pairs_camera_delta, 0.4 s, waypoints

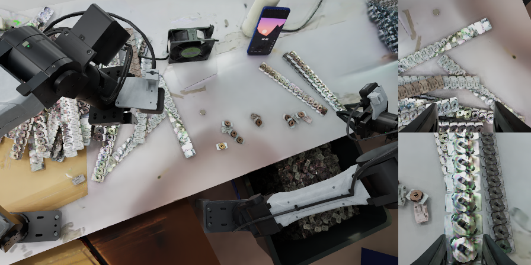R 413 -61 781, -55 -35 76, 75 -62 26, 30. L -133 -47 556, 30 21 93, -2 98 -22, 46. Camera 756, 16 -20 -97

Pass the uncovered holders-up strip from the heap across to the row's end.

R: position x=+58 y=-29 z=+43 rotation rx=-1.3 ry=+1.6 rz=+5.9 grip=-30 | L: grip=-1
